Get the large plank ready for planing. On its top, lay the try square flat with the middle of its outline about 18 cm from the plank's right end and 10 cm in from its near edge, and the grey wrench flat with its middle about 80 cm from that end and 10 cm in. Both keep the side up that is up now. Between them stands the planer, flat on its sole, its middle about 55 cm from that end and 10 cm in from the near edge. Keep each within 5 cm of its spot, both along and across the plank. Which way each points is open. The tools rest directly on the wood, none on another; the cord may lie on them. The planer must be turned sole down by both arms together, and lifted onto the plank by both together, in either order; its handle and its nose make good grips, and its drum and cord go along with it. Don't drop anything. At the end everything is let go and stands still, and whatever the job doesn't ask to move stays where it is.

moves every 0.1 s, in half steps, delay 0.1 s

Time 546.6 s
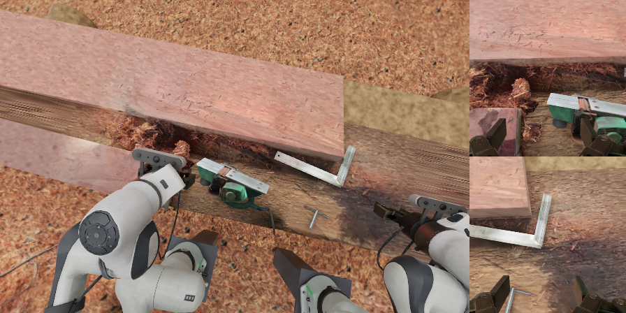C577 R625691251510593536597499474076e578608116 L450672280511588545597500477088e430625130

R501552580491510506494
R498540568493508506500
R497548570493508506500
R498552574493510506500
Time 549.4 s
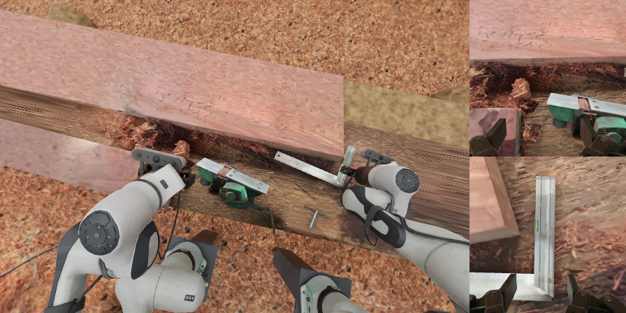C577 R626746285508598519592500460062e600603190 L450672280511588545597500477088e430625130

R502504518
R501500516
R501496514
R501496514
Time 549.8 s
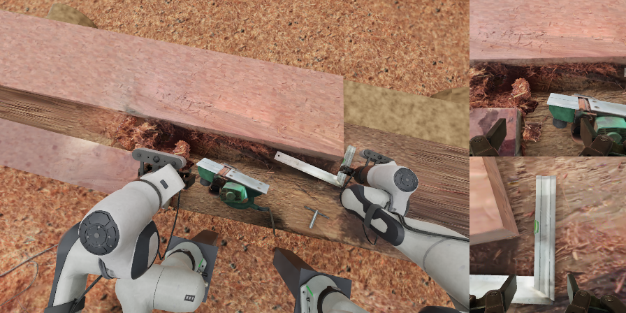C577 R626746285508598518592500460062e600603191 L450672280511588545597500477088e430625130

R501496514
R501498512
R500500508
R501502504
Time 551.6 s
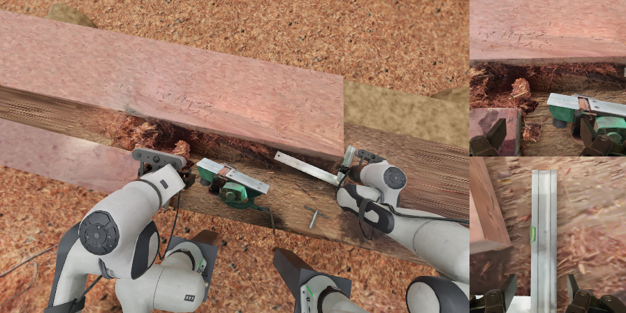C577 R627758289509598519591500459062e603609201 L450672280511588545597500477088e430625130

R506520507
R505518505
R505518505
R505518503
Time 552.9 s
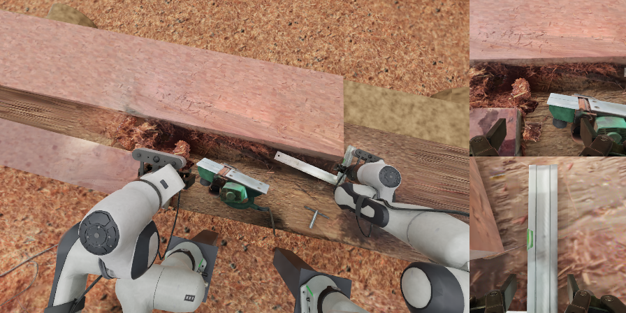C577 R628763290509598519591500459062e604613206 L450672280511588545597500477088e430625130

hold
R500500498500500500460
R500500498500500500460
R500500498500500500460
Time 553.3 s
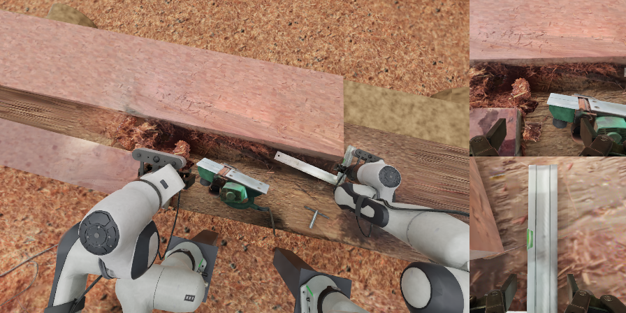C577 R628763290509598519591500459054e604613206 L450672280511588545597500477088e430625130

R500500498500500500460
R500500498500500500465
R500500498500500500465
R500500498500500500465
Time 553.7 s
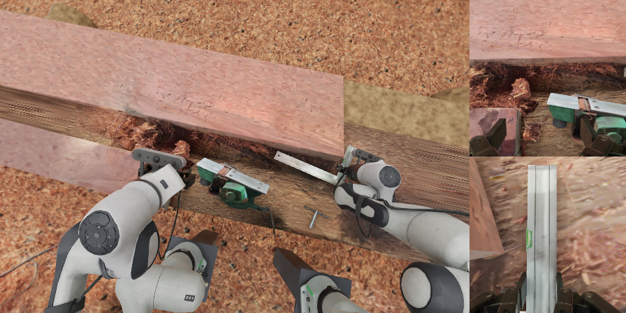C577 R628763290509598519591500459035e604613206 L450672280511588545597500477088e430625130

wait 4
R497472488
R495446477
R495400477
R495356477
R492324490
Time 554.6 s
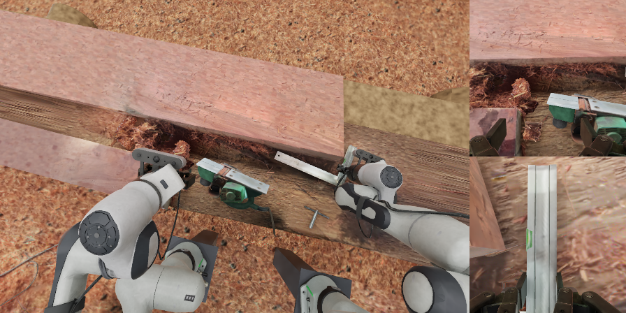C577 R628760289509598519591499458035e603611203 L450672280511588545597500477088e430625130

R490354490
R483356497501496504490
R476392520499492504490
R470414543499488506490
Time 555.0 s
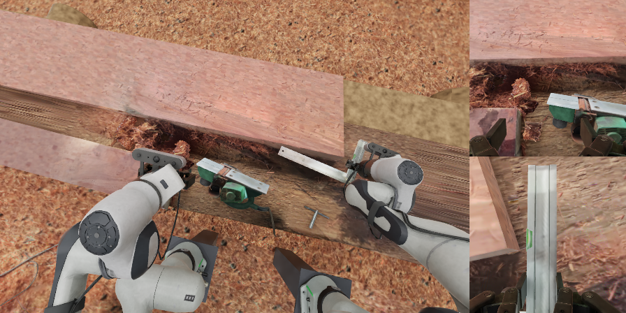C577 R628738290511598519591498458035e599603190 L450672280511588545597500477088e430625130

R470428570499486506490
R475448563499488506490
R475466575499486506490
R472482588499484506490
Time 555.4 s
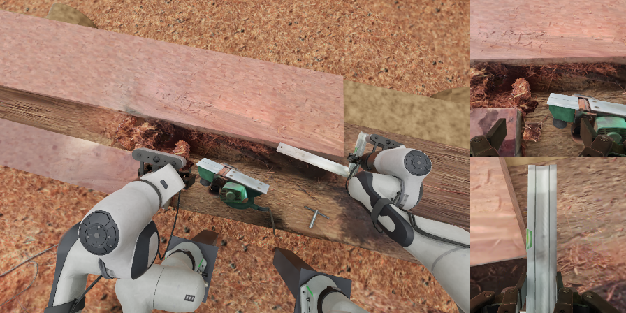C577 R626730296511597520593497462035e598602188 L450672280511588545597500477088e430625130

R469492603499482506490
R472494588499486506490
R469496595497486507490
R470496598497484507490
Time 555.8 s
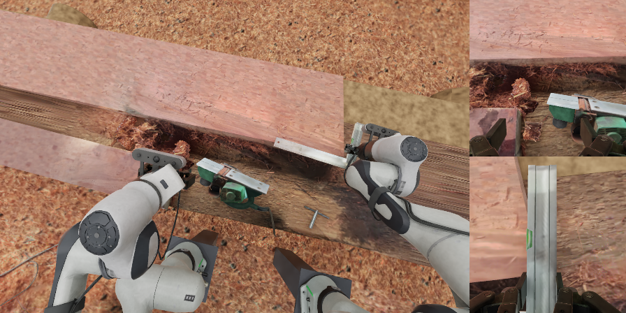C577 R623729307510597520595497468035e599604194 L450672280511588545597500477088e430625130

R468494607497482507490
R474492587499486506490
R475508583499486506490
R477520574499486506490
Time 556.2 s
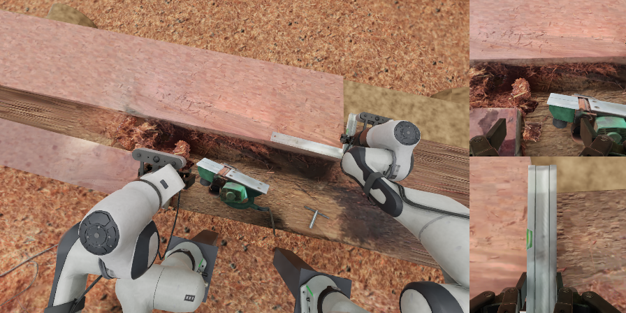C577 R620731319509597521596497473035e600610203 L450672280511588545597500477088e430625130

R478526568499486506490
R481518555499490506490
R484520540499492506490
R488516529499494506490
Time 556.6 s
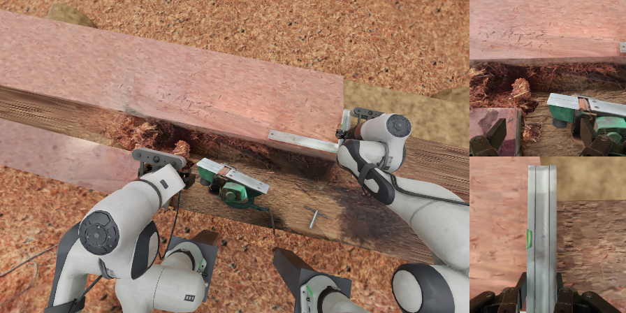C577 R619736325508598520597497476035e601614208 L450672280511588545597500477088e430625130

R489514523499494506490
R490512521501494506490
R490508521503494505490
R491504522503494505490
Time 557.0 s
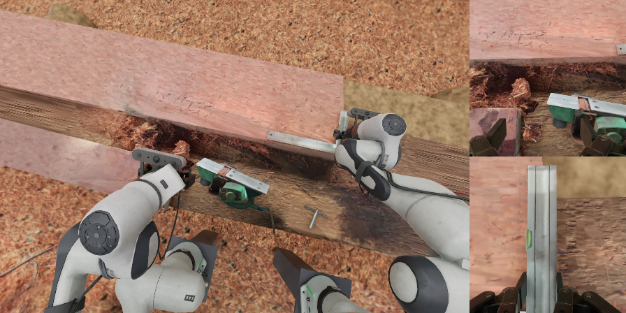C577 R619740325507598519597498476035e601616211 L450672280511588545597500477088e430625130

R491502522503494505490
R491502522503494505490
R490508521503494505490
R490508521503494505490
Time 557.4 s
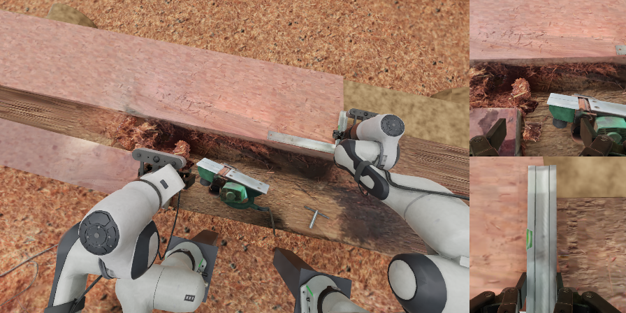C577 R619742325507598519597498477035e601617212 L450672280511588545597500477088e430625130

R492508518503494505490
R492506518503494505490
R491504516501496504490
R491502516501496504490
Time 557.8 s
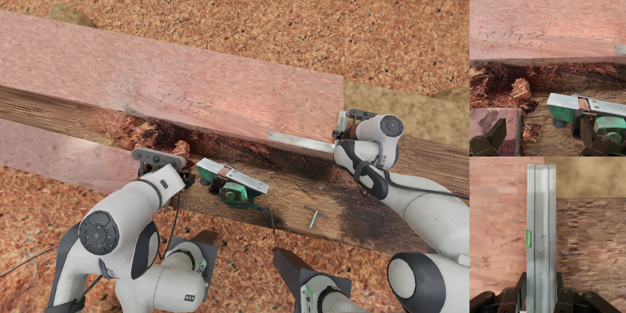C577 R619742326507598520597498477035e601617212 L450672280511588545597500477088e430625130

R491502516501496504490
R491502516501496504490
R491502514501496504490
R492502510
R493502506
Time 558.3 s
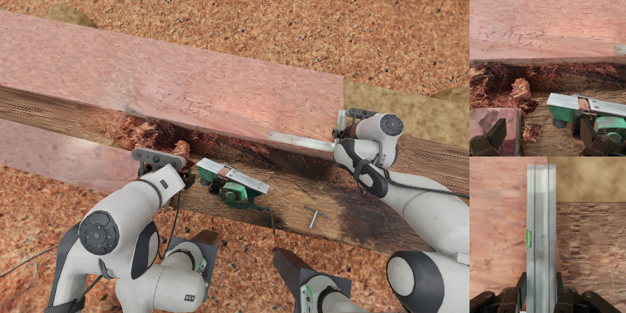C577 R618742327506598520598498479035e601618213 L450672280511588545597500477088e430625130

R494502501
R496502499
R495502497
R497502497
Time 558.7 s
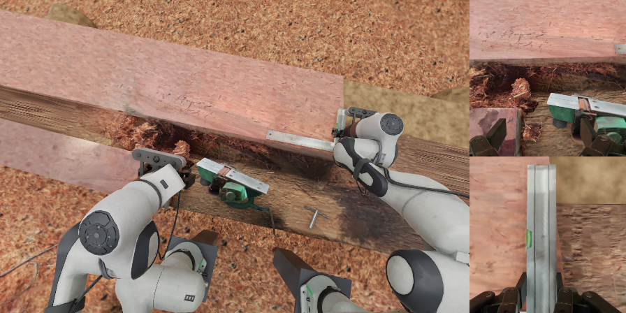C577 R618742328505598521598499479035e602618213 L450672280511588545597500477088e430625130

R497502497
R497502497
R497502497
R497502497
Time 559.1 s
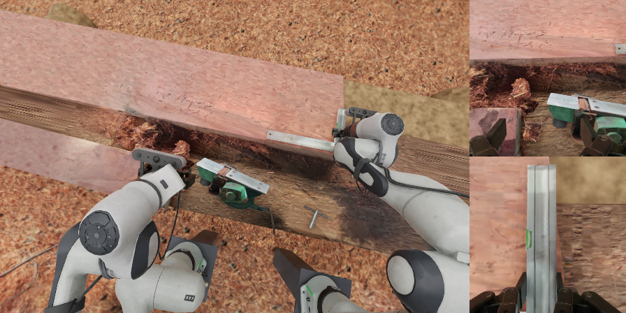C577 R618742328505598521598499479035e602618213 L450672280511588545597500477088e430625130

R497502497
R497502497
R497502497498500502531
R497502497498500502531
R497502497500500500531
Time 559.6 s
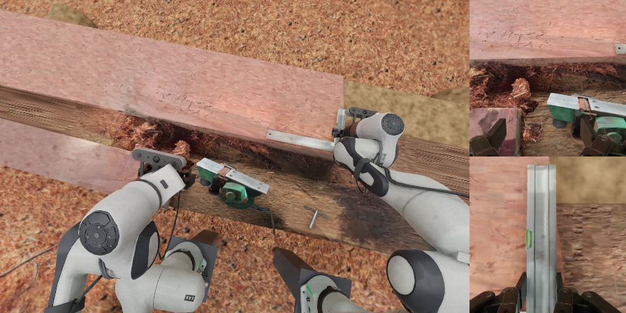C577 R618743328504598521598500479038e602618213 L450672280511588545597500477088e430625130

R502500498500500498524
R510494498502500498512
R514490499
R514490499
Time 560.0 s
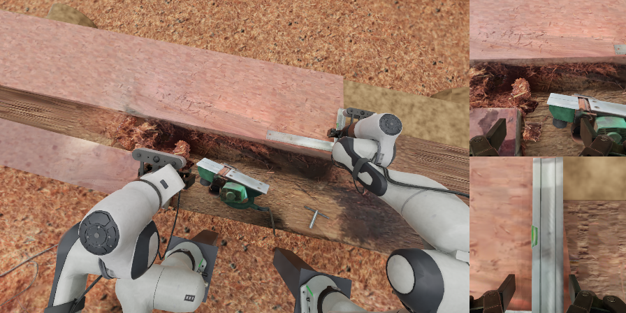C577 R616744328503598520598501479065e602619214 L450672280511588545597500477088e430625130

R512490499
R510492498
R505492497
R503494497
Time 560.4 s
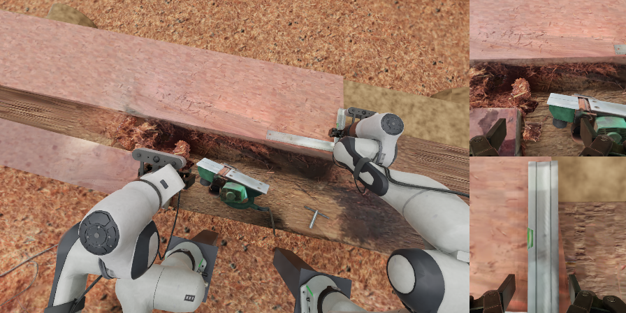C577 R617743328504598520598501478065e602619213 L450672280511588545597500477088e430625130

R502496498
R499468496 L497506503500502498500
R499442494 L493512508499504496500
R499440494 L493512508
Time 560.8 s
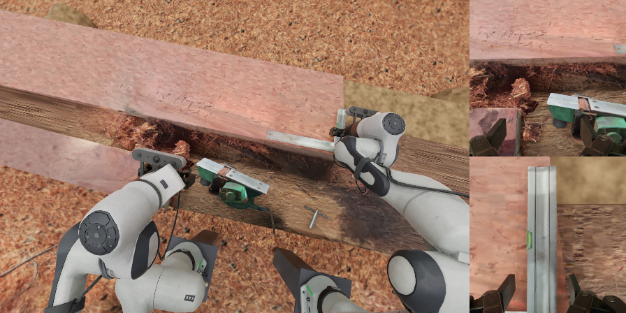C577 R618740329504598522598501479065e602617212 L449672280511588545597499477088e429625130

R487430478497496497500 L490518510501506494500
R476426466495492497500 L491520514501506494500
R464422457495490495500 L490524519502508491500
R466444458495492497500 L493518516501508494500
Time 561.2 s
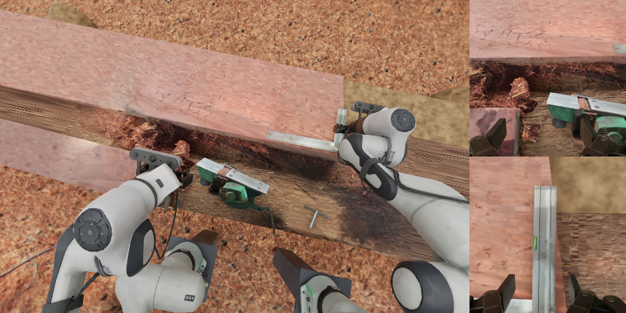C577 R617729329505597523598499481065e600613207 L448674280514588545597496476088e429625130

R453462443497488495500 L494522518501508494500
R444482430498482492500 L494524518500510492500
R431492417500476490500 L494528520502510489500
R442496431500480490500 L497524517502510491500
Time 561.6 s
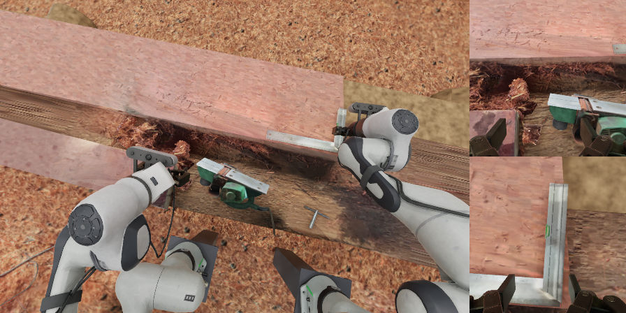C577 R610723322506597523599496488065e597608200 L445677282518588544596493474088e427623132

R440494429502480489500 L500524518502510489495
R437494428504478489500 L500524518502510489495
R432494422504476489500 L500528520501512487495
R443496435504480491500 L504524518500510490500
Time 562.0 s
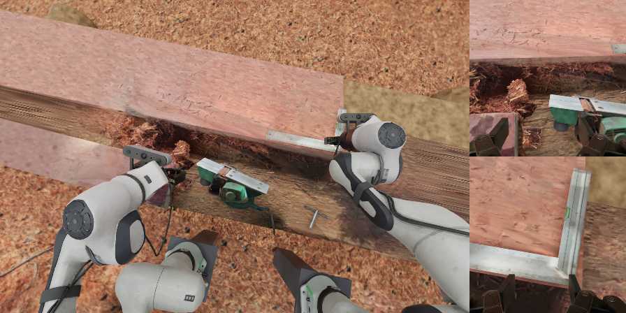C577 R601722314508597525600492499065e594604193 L443681284523587544595490471083e426622134

R442492431504480489494 L504526520500510490500
R440490429504478489494 L504526520501512487500
R433490424506476489495 L502528520501512487500
R443492436504482491500 L506524517501510487500
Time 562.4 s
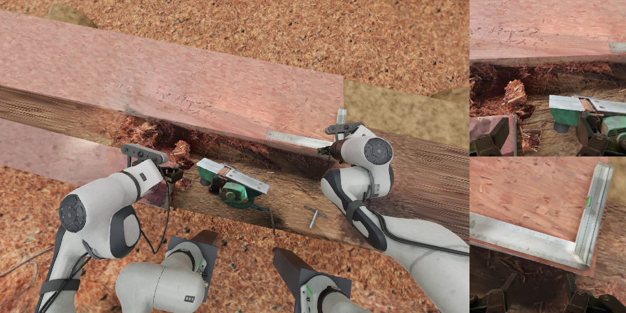C577 R594722306510596527599487509059e591601186 L441684285527586543594487469083e423620136

R443492433504482491500 L508526517501510487500
R442490431506482489500 L508526517501510487500
R435490428506478489500 L506530517501512487500
R444490438506484490500 L506524517502510489500
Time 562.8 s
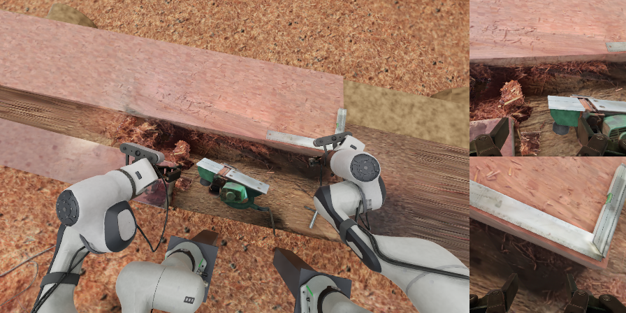C577 R584721297512595530596481522060e589598178 L440689287533585542592481465083e420618139

R441490435506484490500 L506526517502510489500
R441488433506484490500 L508528517501510487500
R433488428508480490500 L506532517503510487500
R446490440507486492500 L507526515502508489500
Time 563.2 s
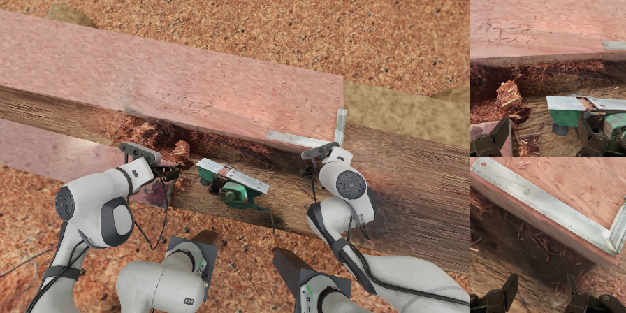C577 R577720289512594532592477531060e587597171 L439692288537583541590478462083e417617142

R445488436506484490495 L507528513502508489495
R443488435508484490495 L509530512502508489495
R436486430508480488500 L507532513503510487495
R446488440506486490500 L507528513502508489500
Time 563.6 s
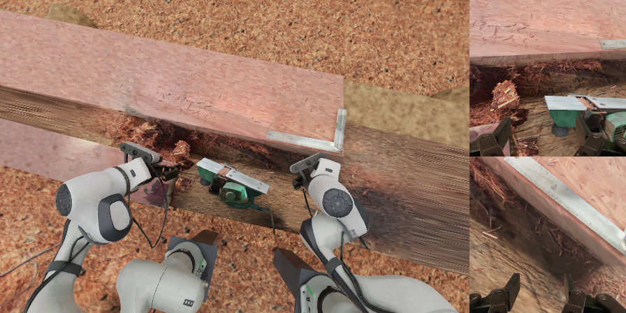C577 R567719280513593535587472541055e585596162 L438697288543581539587474459078e414616145

R446488438508484490500 L508530510502508489500
R445488436508482490500 L508530510502508489500
R438488431508478488500 L508534510502510489500
R449490443508482490500 L508528510502508491500
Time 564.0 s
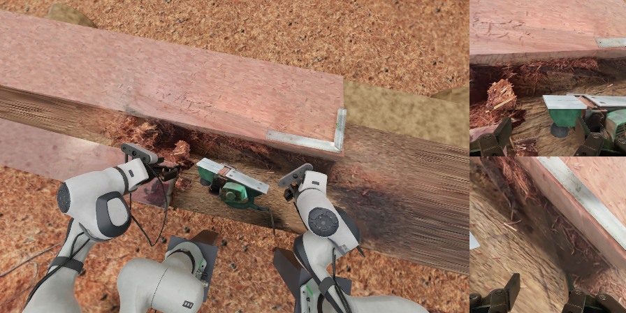C577 R559719273513592538581468549055e584596155 L437701289547580538585470457078e411615148

R449490441510480488500 L510530510502508491500
R446492440510478488500 L510532510502508491500
R439494435509474486500 L510534508502508489500
R432496431511470485500 L511540506502508489500
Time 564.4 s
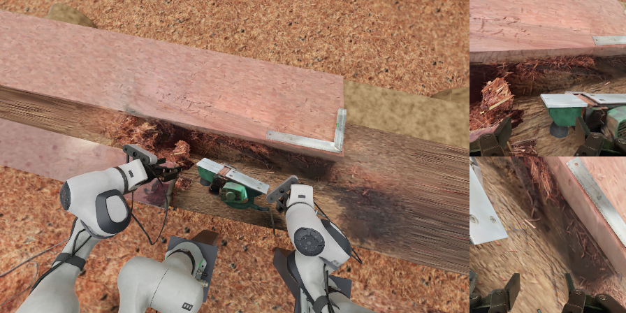C577 R549719263513590542571462560055e583596148 L438706288552577536582466454078e407615151

R432496431511466483500 L513544503501508487500
R444496440511472485500 L513540503502508489500
R443500445511468483496 L516544501502508489500
R441504445512464481500 L518548496502508489500
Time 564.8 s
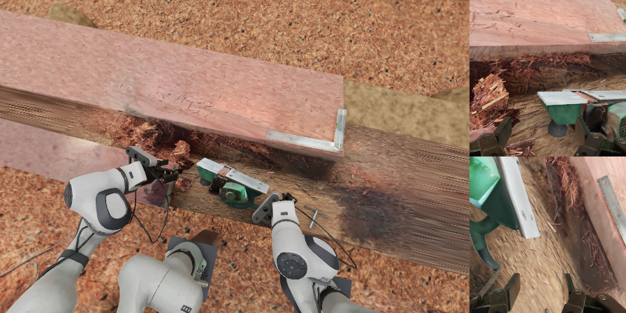C577 R540720255512588546557456569055e583597142 L438711288557575534579462451078e403615155

R455504461510472488500 L516538499503506493500
R453508461510470488500 L519542494503506493500
R451512463511464485500 L523544491503506493500
R447520464512458481500 L526550486502506491500
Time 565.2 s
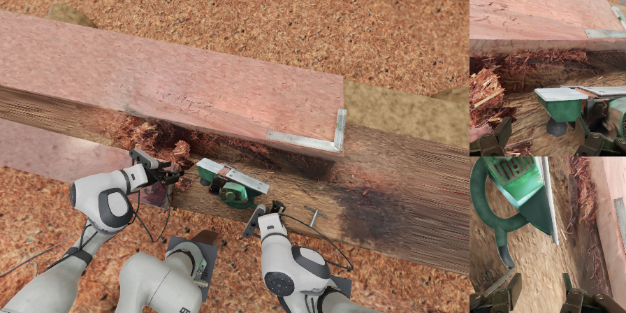C577 R532721249511586551540450576051e582598140 L439717286561572533576459449078e400615158

R443526463512454481500 L527554484502506491500
R449534472510454481500e473500516 L529556482502508491500
R453540481508454482500e466498532 L531556481502508491500
R459548488506456482500 L530556479502506491500
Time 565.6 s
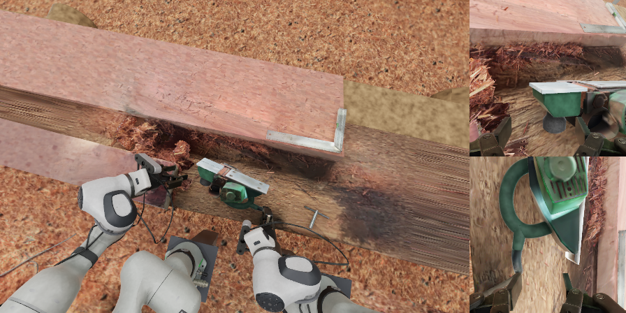C577 R524725243507580560510440579051e578598139 L442725283566569531572455446078e396617161

R457554491503456483500 L530556479502506491500
R453556498501456484500 L530556479502506491500
R445554502501454484500 L530556477502506491500
R440552505501454485500 L530554477501506494500e471504547
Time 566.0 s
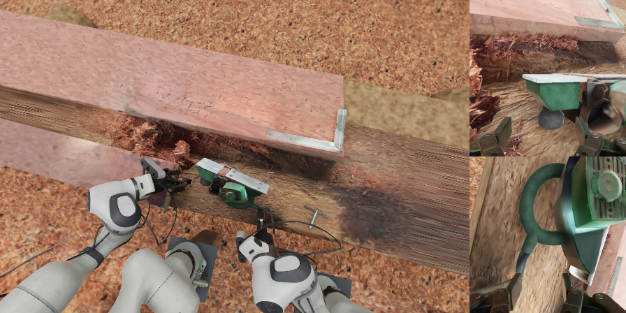C577 R522732242503577564485438577051e573598144 L445732280569566529568453445078e391618165

R437552503499454488500 L530554477501506494500e472506549
R446538505499470494500 L523540485501506496500
R448534505497474495500 L521538485
R450530507499474496500 L518532488502504498500
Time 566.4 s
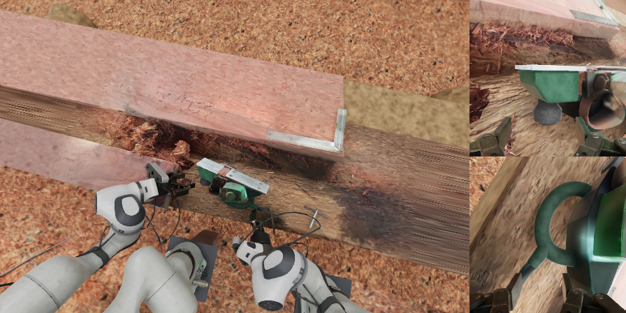C577 R518739241496577564461440570051e572598157 L448739277573563527565450443078e387620169

R452528506501474494500 L516530488
R458522505500480498500 L514524491
R460520504500484500500 L513518493
R462516506500484498500 L515516495500504500500
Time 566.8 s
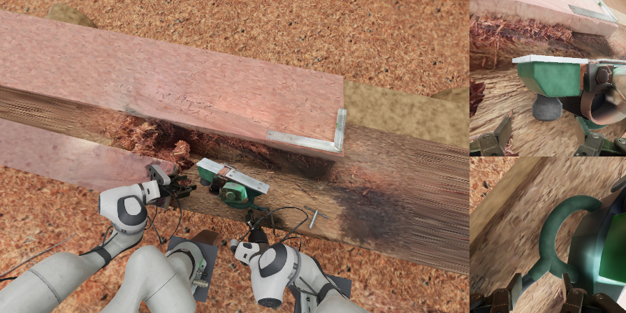C577 R515742241493576564451441564051e573597166 L449742275574562527564449442078e385621171

R464516506502482498500 L515514495
R464516506502482498500 L515516493
R464516506500482498500 L511516496
R466514505500486498500 L509514496502502500500
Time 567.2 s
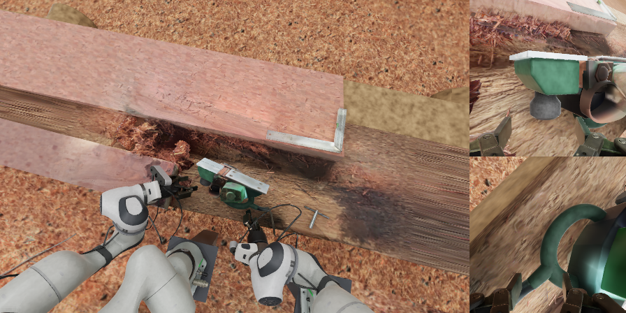C577 R514745241491576564443443559051e575598173 L450743275574562526563448442078e384622173

R468508505498490502500 L507512496
R471504506499494504500 L508508498
R475500507 L508506500
R477498509 L509504502
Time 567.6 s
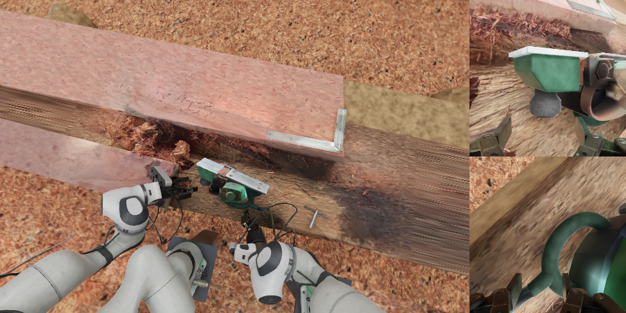C577 R512747241489576564440444557051e576599177 L450744274575561526562448442078e384622173

R479498509 L509504502
R481500508 L506504501
R486502503 L506504499
R492502500 L502504498
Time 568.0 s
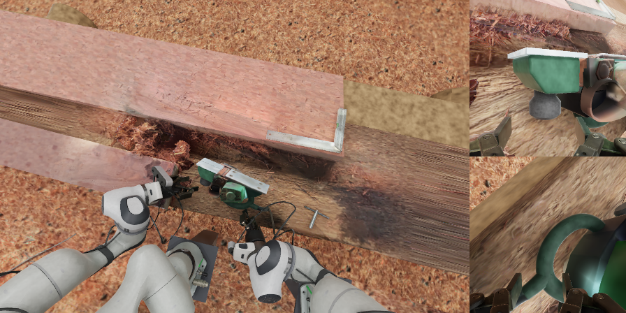C577 R510746242487576564440443556051e576599178 L451744274575561526562449441078e383622174

R495502497 L500502498
hold
hold
R502496500
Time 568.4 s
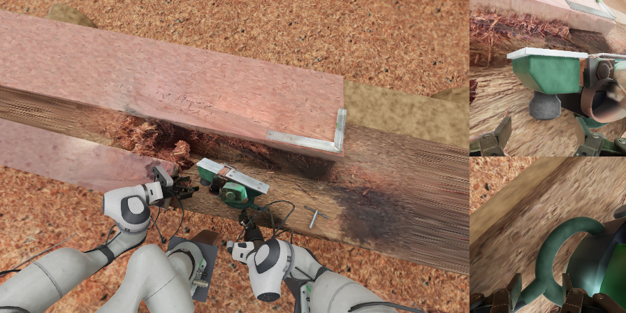C577 R509747242487577563440443557051e577600181 L451745274575561526562449441078e383622175

R504496501
R504496501
R504496501
R504496501
R504496501
R504496501
R503512514503506495500 L515512505
R500526527504508491500 L531524510
R495544532501512487500 L546536515
R485560526495510487500 L553536519
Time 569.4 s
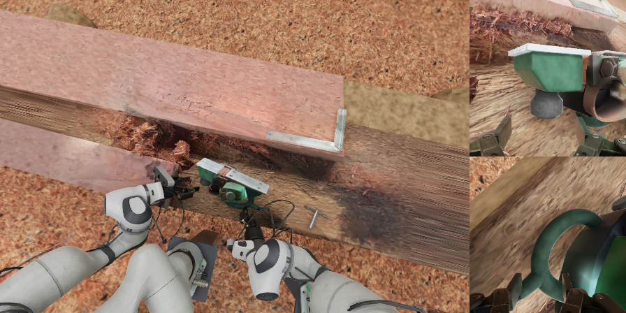C577 R511746246490572568441441555051e577601183 L453748274574563526563450441078e382622177

R500500500500500500500 L500500500500500500500
R500500500500500500500 L500500500
R508490498 L496492499
R505488497 L498492498
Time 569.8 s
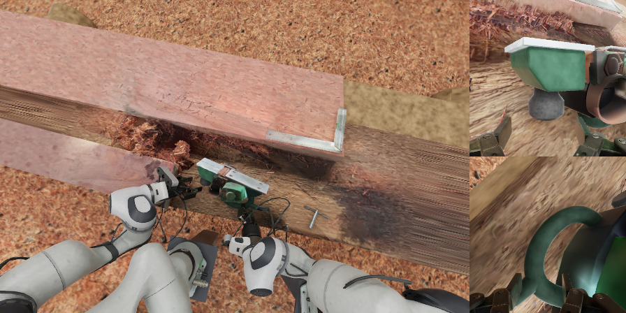C577 R509747249492572569442440556051e578603189 L454749274573563525564450441078e381623181

R505494493 L500492498
R506498490 L500492498
R508502490 L500492498
R510502490 L500492498
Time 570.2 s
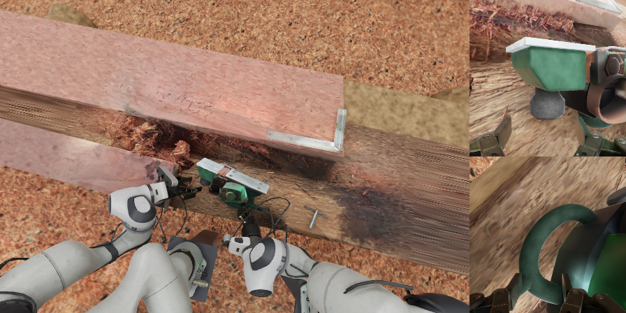C577 R509746249492571570442439554051e578602188 L453749274573563525564450441078e381623180

R508502490 L502494498
R507502492 L502494498
R505500497 L503496497
hold
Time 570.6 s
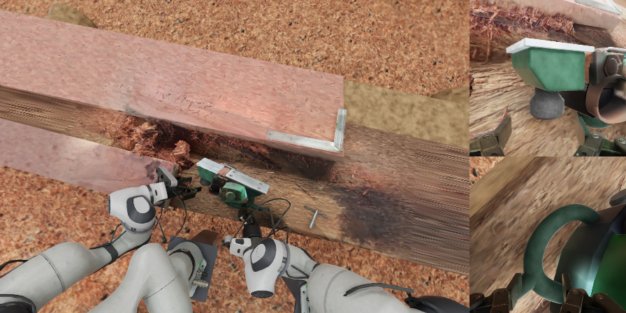C577 R510747248492571569441440555051e578602187 L453748274573563526564450442078e382623179

hold
hold
hold
hold
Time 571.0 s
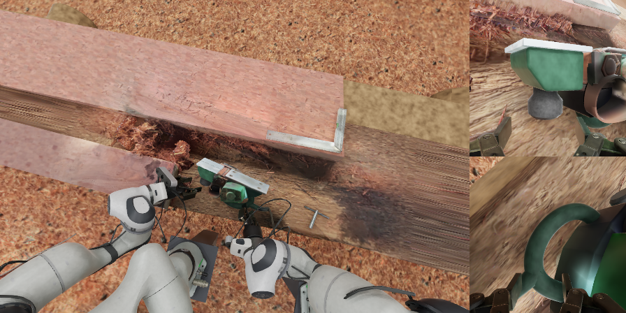C577 R510746248492571570441440554051e577601186 L453748274574563526563449441078e382623179

R498510500498502498500 L506494507500502500492
R496518501497502497500 L511490512500502500492
R496526501495502495500 L516488517500500498488
R497536503494504493500 L519488521498500498495
R495544503492504491500 L523498522
